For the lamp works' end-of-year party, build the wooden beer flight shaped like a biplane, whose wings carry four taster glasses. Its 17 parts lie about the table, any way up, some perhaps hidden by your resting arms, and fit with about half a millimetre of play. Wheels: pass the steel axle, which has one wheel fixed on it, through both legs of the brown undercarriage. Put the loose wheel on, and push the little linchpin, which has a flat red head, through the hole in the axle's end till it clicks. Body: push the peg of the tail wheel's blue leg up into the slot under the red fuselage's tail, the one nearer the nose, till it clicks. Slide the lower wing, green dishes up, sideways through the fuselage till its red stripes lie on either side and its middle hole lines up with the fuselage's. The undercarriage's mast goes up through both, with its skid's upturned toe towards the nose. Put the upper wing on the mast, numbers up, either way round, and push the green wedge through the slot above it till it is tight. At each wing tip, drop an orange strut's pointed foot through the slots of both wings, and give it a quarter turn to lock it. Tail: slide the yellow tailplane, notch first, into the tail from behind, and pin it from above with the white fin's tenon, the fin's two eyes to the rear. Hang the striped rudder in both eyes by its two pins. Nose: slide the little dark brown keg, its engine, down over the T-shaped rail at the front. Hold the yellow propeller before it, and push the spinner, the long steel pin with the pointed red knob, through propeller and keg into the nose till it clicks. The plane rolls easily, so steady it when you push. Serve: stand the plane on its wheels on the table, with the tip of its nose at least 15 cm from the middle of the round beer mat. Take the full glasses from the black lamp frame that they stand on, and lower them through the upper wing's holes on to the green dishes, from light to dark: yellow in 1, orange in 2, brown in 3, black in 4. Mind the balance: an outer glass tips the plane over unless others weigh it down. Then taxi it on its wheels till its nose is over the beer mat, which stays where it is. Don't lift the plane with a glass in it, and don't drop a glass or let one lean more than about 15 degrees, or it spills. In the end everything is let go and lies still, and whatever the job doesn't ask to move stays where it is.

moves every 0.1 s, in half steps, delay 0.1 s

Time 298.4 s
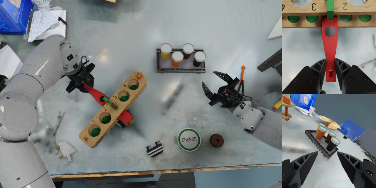C570 R576732352457535583571456555059e616642256 L445735342520597484438500421024e421634283

R521512493496510506500e504506494
R508506497e502502498
R504502500
R502502500
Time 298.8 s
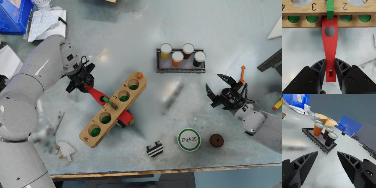C570 R578733351460536584574459553059e617643255 L445735342520597484438500421024e421634283

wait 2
R506502502498502500500e500500502
R516504507498510504500e498500502
R529506514495518508500e498502506
R541510519493526512500e497502508
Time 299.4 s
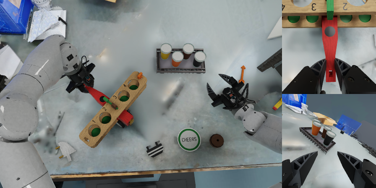C570 R582734353465537586579463548059e616643256 L445735342520597484438500421024e421634283

R551512522491532513500e495504510
R559520518489538515500e495504512
R565524515489540517500e495506514
R570528509489542517500e493506514
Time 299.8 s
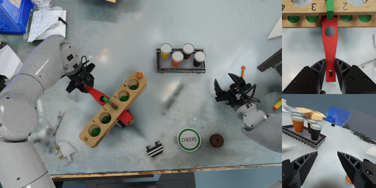C570 R594738356485540590594477526059e615644258 L445735342520597484438500421024e421634283

R572532505489544517500e493506514
R566534497489544519500e493508514
R563536490489542517500e495506512
R555534488489540515500e495506512
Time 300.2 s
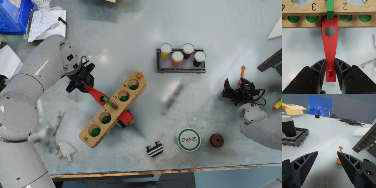C570 R609745355508548588600491495059e614645260 L445735342520597484438500421024e421634283

R545532485489534515500e495506510
R535526484491528511500e495504508
R527520488493520508500e495504508
R513512493496512504500e498502506
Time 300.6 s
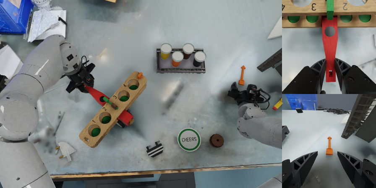C570 R617751352522555581596499474059e614646261 L445735342520597484438500421024e421634283

R504504498e498502502
hold
hold
hold
